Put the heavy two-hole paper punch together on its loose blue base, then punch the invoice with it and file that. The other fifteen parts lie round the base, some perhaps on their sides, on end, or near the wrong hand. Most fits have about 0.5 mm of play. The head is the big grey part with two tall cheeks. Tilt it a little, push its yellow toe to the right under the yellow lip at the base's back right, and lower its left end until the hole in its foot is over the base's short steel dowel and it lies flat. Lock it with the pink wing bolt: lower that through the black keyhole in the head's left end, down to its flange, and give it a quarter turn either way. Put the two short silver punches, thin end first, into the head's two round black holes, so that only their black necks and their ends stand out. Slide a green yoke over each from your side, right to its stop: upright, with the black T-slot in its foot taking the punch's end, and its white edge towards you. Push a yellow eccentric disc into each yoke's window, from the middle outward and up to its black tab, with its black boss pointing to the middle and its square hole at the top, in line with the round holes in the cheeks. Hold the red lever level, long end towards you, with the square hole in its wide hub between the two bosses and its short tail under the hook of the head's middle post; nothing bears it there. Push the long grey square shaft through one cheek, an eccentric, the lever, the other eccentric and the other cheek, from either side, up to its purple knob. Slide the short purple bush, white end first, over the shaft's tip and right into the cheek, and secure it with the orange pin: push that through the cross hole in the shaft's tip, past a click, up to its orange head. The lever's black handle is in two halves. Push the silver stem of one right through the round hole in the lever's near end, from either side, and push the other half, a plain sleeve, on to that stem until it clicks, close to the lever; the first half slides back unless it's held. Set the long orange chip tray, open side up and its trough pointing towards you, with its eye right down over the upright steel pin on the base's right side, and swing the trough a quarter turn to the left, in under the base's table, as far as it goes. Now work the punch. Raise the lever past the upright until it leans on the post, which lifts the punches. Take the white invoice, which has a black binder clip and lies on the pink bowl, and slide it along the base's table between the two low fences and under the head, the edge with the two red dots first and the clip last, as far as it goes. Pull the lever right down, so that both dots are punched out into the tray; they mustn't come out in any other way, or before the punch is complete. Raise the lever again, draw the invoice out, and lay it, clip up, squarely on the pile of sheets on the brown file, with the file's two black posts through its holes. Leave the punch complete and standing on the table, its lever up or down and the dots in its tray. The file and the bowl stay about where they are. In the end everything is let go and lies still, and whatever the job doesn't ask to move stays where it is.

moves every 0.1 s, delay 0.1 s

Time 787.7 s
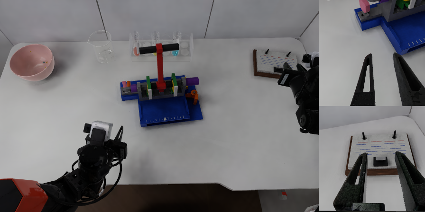C563 R609646362517531593598500483033 L470650309521535591597501477024

hold
hold
hold
hold
hold
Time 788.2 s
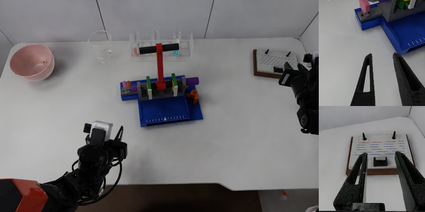C563 R609646361516532593598500483033 L470650309521535591597501477024

hold
hold
hold
hold
hold
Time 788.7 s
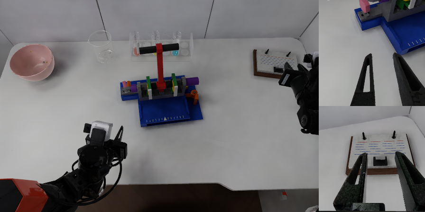C563 R609646361516532593598500483033 L470650309521535591597501477024

hold
hold
hold
hold
hold
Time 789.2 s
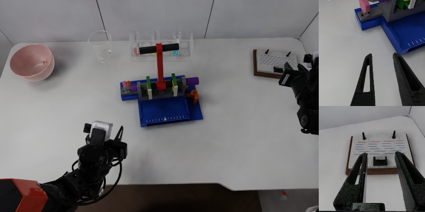C563 R609646361516532593598500483033 L470650309521535591597501477024

done
